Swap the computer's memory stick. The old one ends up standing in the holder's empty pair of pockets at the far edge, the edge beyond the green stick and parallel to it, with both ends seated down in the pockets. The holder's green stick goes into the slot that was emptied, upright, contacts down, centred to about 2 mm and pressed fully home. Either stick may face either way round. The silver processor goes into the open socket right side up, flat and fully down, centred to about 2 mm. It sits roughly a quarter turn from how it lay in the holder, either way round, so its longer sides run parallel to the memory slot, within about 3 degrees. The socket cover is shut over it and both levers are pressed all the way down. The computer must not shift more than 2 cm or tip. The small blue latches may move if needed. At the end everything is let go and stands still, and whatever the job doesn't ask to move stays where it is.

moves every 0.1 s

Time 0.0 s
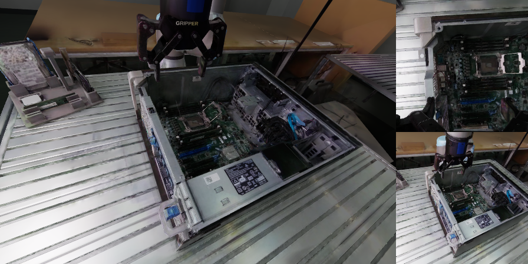C548 R497546325499599510592497538089

R503501500500494500460
R505503501499488500460
R511506501498473500460
R516509502498460499490
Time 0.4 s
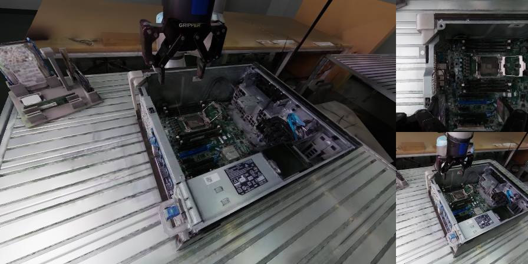C548 R497547325499600510590497544081

R523511502497446499460
R528513503496435498460
R531515503496427498466
R533516503496423497468
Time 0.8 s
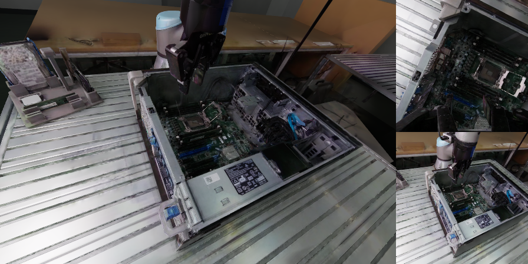C548 R504550326496600505555497584039

R534517503497421496472
R534519503497420496484
R532530503498427496500
R529542503499434496500
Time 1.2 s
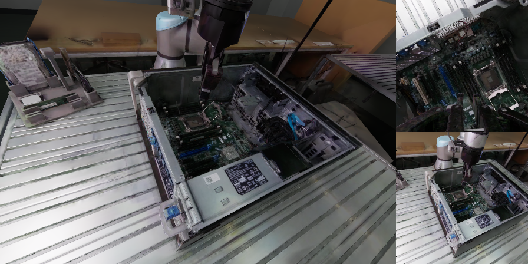C548 R512555327498600501493499600017

R522557503499450497500
R516568502500465498500
R510569502500479499500
R506567501500488499500
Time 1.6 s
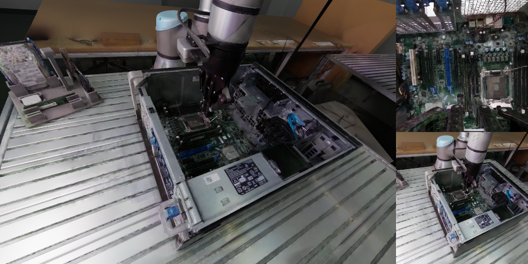C548 R516568327499600500461500592017

R503555501500494500500
R502544501
R501532501
R501522501
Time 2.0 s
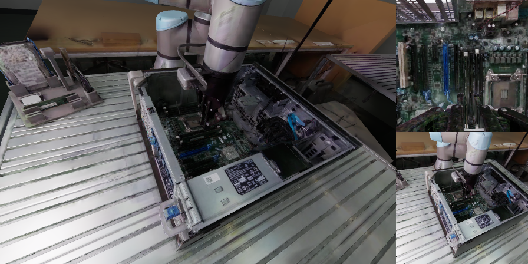C548 R516581327500600500457500590017

R500514501
R500508500
R500505500
R500502500
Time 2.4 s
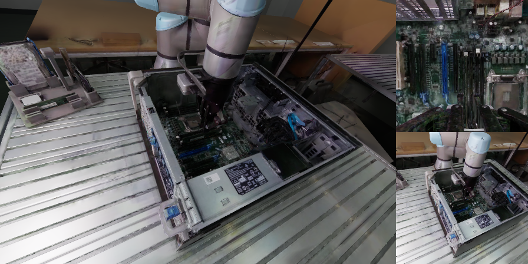C548 R516584327500600500456500590017

hold
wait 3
R500507499
R500514498
R500520498500500499500
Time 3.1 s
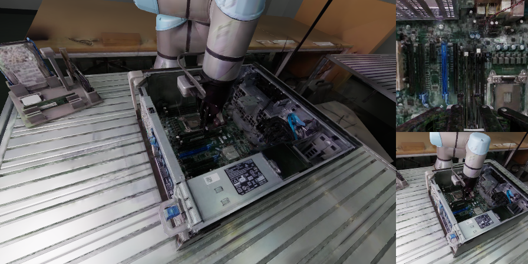C548 R516585327499600500456500590017

R500523499
R500520499
R500517499
R500511500
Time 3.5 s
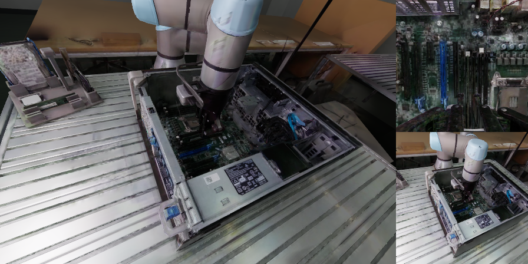C548 R517590327500600500456500590017

R500507500
R500503500
hold
hold
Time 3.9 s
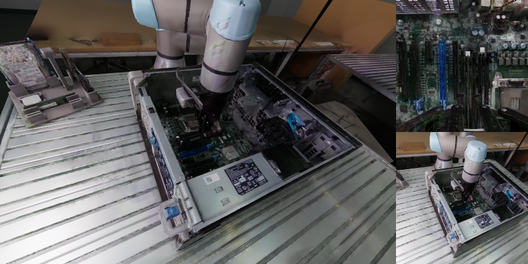C548 R517592327500600500456500590017

hold
hold
R500500500500501500482
R500500500500500500482
R500500500500500500482
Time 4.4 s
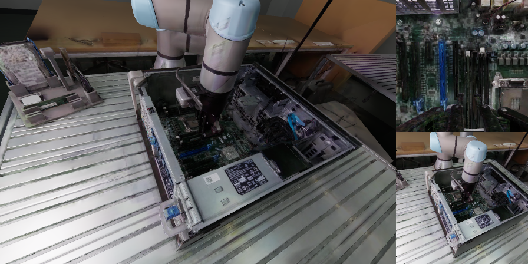C548 R517592327500600500456500590017

hold
R500500500500500500490
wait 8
R500499500
hold
R500499499
R500498499
R500498499
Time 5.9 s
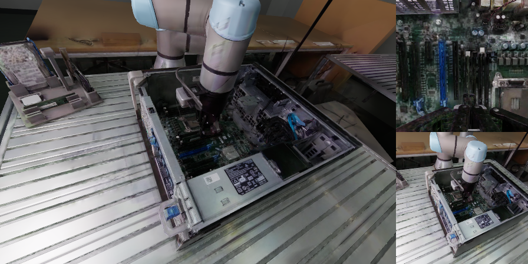C548 R517592327500600500456500590001

R500498499
R500498500
R500497500
R500497500
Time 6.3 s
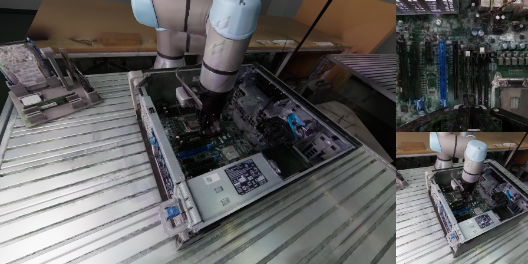C548 R517591327500600500456500590001

R500497500
R500498499
R500498500
hold
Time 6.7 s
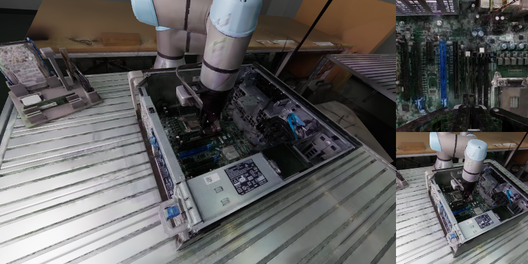C548 R517590327500600500456500590001

R500498500
R500498500
R500497500
R500496500
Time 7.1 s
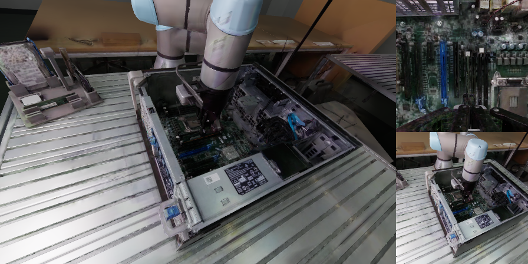C548 R517590327500600500456500590001

R500494500
R500493500
R500493500
R500493500
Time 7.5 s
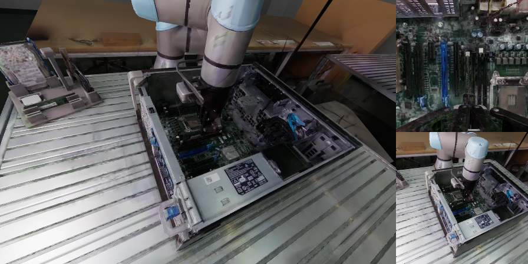C548 R517588327500600500456500590001

R499495500
R499496500
R499498500
hold
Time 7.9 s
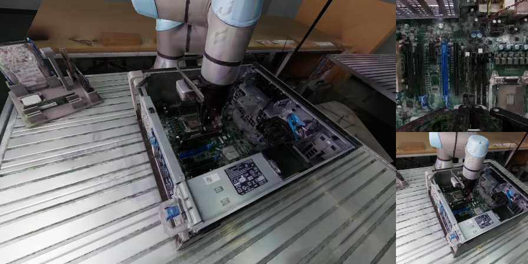C548 R516587327500600500456500590001

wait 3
R500491500
R500482500
R500460500
R500441500
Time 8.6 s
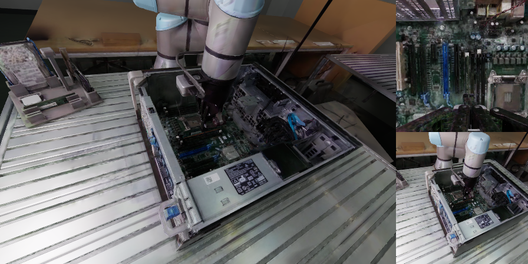C548 R516584327500600500456500590001

R498420500
R495404501
R475404503500498500498
R456409506500496500498
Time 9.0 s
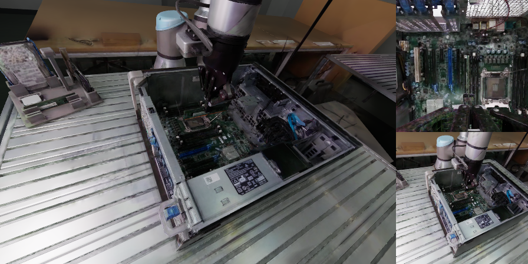C548 R515565326500600500456500590001

R430432509500493500498
R412454511500491500498
R398473512500490500498
R391486512500489500498
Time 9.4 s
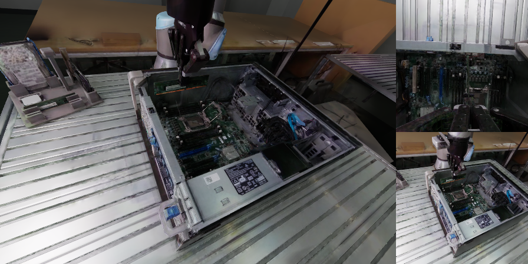C548 R498549328500600500451500587001

R387494512500489500498
R386498513500489500498
R385500514500489500498
R384501514500489500498
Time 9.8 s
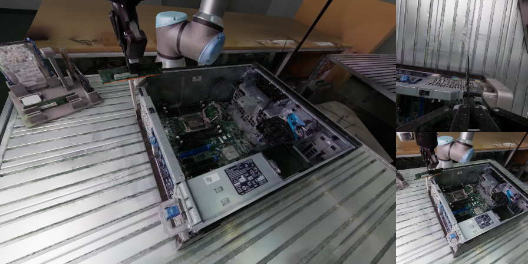C548 R468547330500600500442500582001

R384501514500489500498
R383501513500489500498
R383501513500489500498
R383501513500489500498
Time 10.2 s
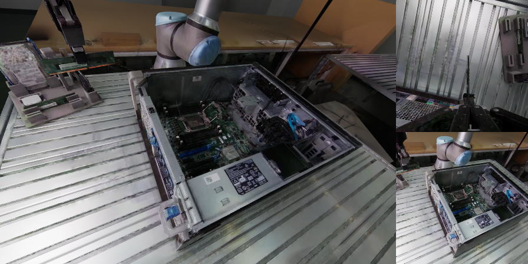C548 R440547333500600500435500576001

R383503513500489500498
R383505513500489500498
R397526511500490500498
R411547510500491500498
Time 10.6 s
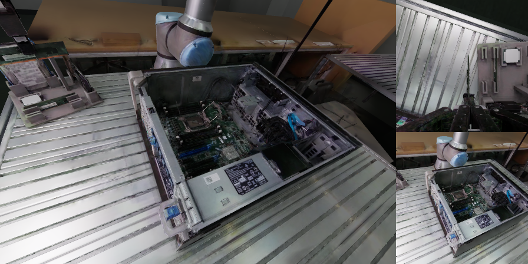C548 R413549335500600500429500570001

R438560507500494500498
R461567505500496500498
R479560504
R490550502
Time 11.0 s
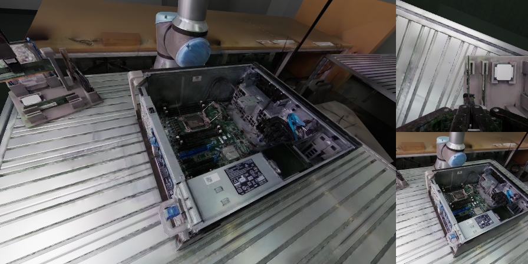C548 R401563337500600499426500567001

R496537501
R499527501
R500517501
R501511501
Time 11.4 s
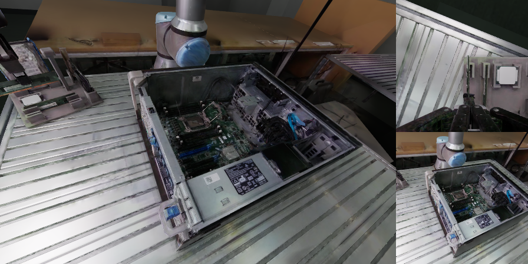C548 R400570337500600499425500567001

R501507501
R501504500
R501503500
R500502500
R501502500
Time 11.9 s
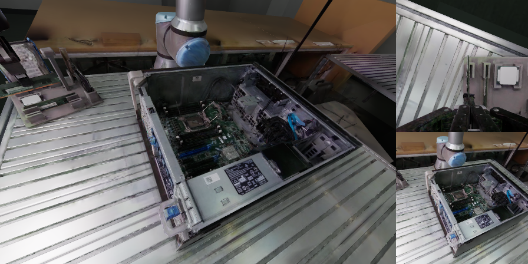C548 R400571337500600499425501567001

hold
hold
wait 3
R501507505501501499498
R503515510502501498498
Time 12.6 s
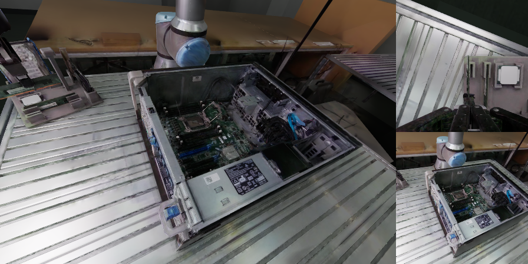C548 R400572337501600500426501567001

R505529516504502497498
R506540521505503496498
R505541518504503497498
R504539514503502497498
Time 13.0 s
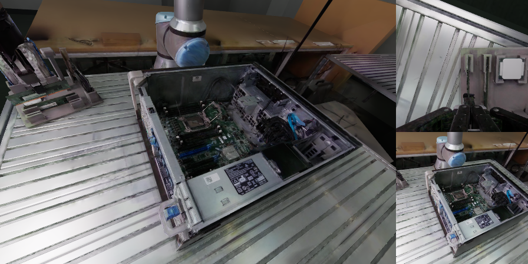C548 R402580341503600503427500568001

R502530509
R501523505
R500514503
R500508502
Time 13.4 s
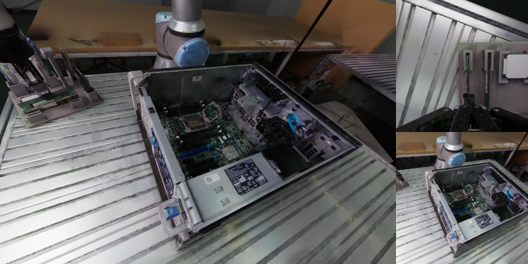C548 R402586343505600504427500569001

R499504501
R499502501
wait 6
R500501500
R501503501
R501504501
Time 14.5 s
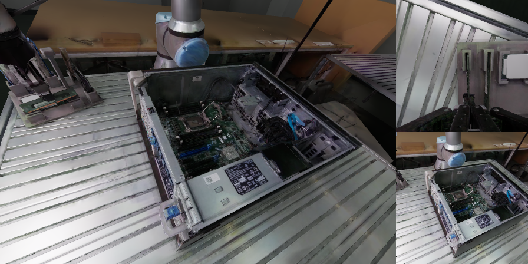C548 R402587343505600504427501569001

R501505500
R500505500
R500504500
R499504499
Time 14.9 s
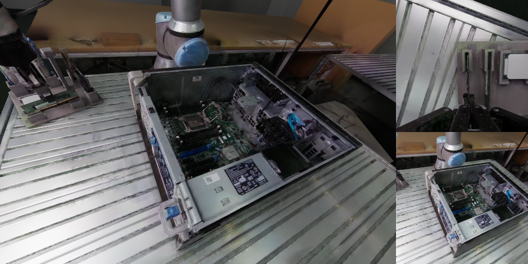C548 R402588343505600504427501569001

R499504499
R499504499
R499504498
R499503498
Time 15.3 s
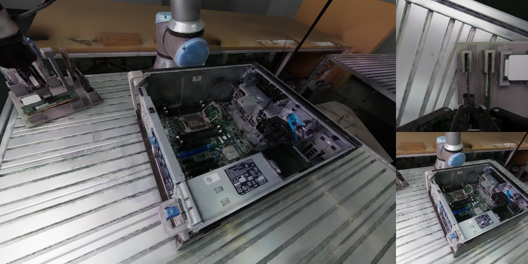C548 R402589343505600504427501569001

R499503498500500501498
R500503499
R500503499499500502498
R501504500
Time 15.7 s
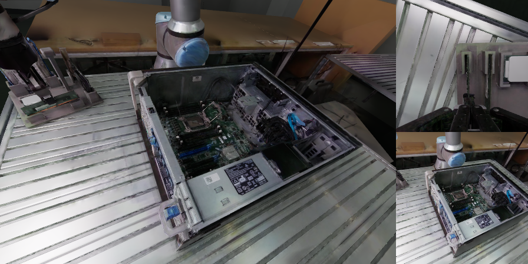C548 R401590343504600504427500569001

R501505500498500502498
R501506500
R501506500498500502498
R500508500497500502498
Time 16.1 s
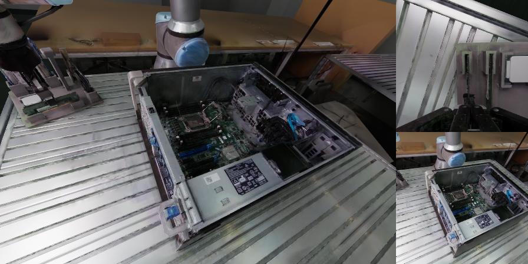C548 R402591343502600503427500569001

R501509500497500502498
R501510500497500502498
R501510500
R501509500
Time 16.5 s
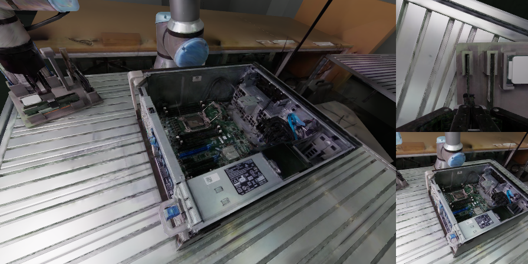C548 R402593343501600501427500569001

R500509500
R500507499
R500506499
R500504499
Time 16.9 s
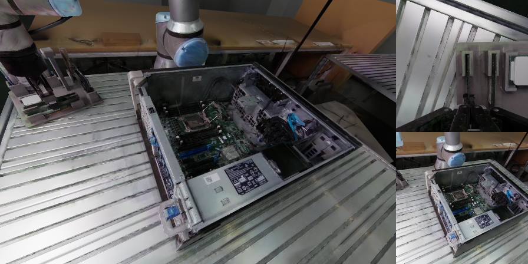C548 R402596343500600500427500569001

R500502499
hold
hold
hold
R501499500500500500518
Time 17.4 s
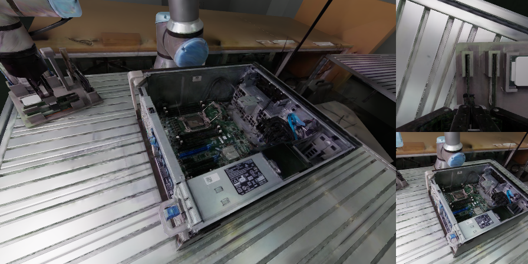C548 R402596343500600500427500569001

R500499500500500500518
R500499500500500501518
R500498500500500500518
R500497500500500501512
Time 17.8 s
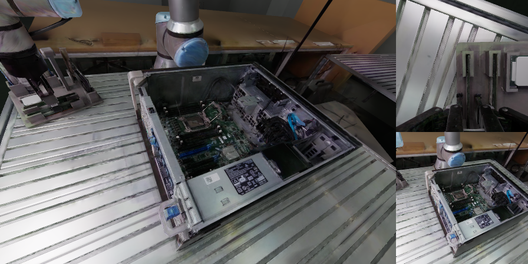C548 R402596343500600500427500569019

R500496500
R500485501
R500475501
R490473510
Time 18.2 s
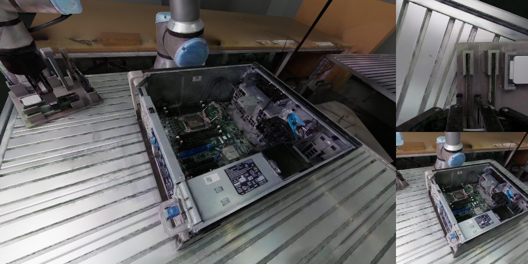C548 R402594343500600500427500569020

R480473518
R477490521
R478506521
R484517515
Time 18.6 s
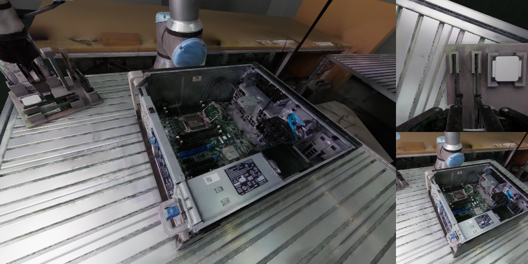C548 R397589347500600500427500569020

R489523510
R494523506
R497519503
R498513502
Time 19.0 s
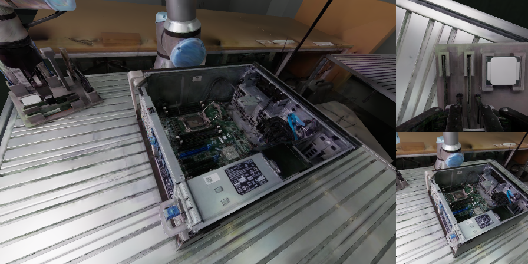C548 R396594348499600500427500569020

R499509502
R500505501
R500503501
R500502501
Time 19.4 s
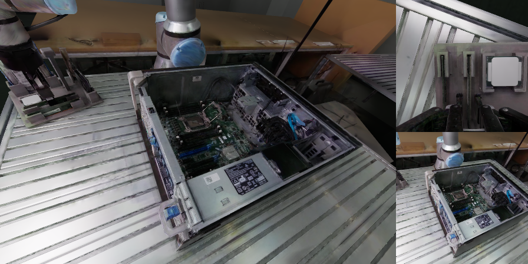C548 R395596349499600500427500569020

R500502501
hold
hold
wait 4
R500499500500500500480
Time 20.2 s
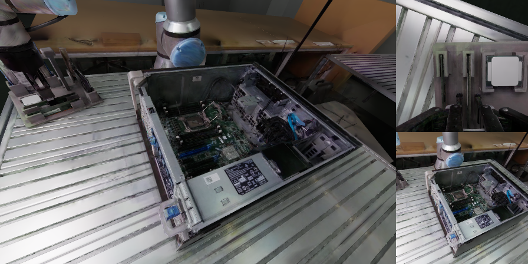C548 R395596349500600500427500569020

R500499500500500500480
R500499500500500500480
hold
R499499500500500500488
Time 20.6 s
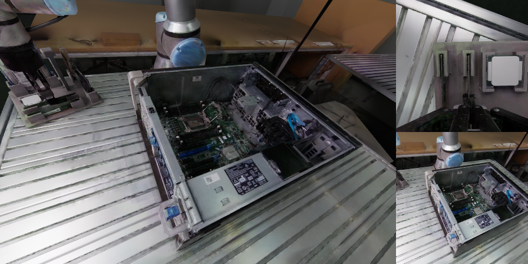C548 R396596349500600500427500569002

R499499500
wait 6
R500499500
R500497500
R500488500
R501479500
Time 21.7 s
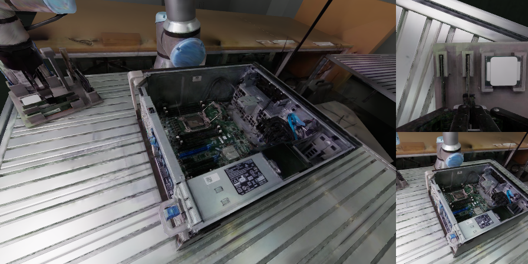C548 R395595349500600500427500569002

R502466499
R503456497
R506458494
R510462492
